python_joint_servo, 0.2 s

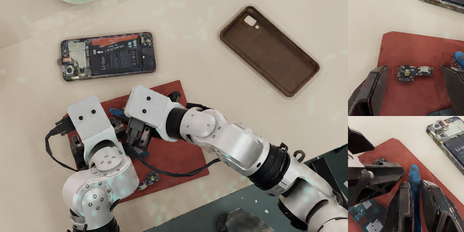R joints -42 -14 24 -7 17 57 12, 342 30 35, 55 64 -54, 75 -66 -1, 12. L joints -42 5 1 -9 -68 80 75, 340 89 24, 64 3 -77, 5 -100 0, 55. Camera 86 49 933, 24 -10 -97, -37 -93 0
right.servo_j([-0.740, -0.239, 0.421, -0.114, 0.300, 0.997, 0.216])
right.gripper.move(0.012)
left.servo_j([-0.730, 0.092, 0.013, -0.165, -1.188, 1.388, 1.313])
left.gripper.move(0.055)

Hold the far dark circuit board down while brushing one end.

right.servo_j([-0.741, -0.238, 0.422, -0.114, 0.302, 0.997, 0.217])
right.gripper.move(0.000)
left.servo_j([-0.700, 0.119, -0.034, -0.160, -1.147, 1.337, 1.250])
left.gripper.move(0.057)
